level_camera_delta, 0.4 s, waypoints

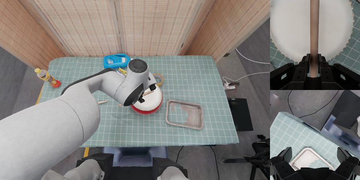R 485 568 -40, -5 100 0, -84 -4 -54, 85. L 7 690 246, 0 100 0, 42 0 -91, 15. Camera 876, -1 92 39, 100 1 0

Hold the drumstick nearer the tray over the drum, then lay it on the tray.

R503500496500502500500 L536500510500505501486
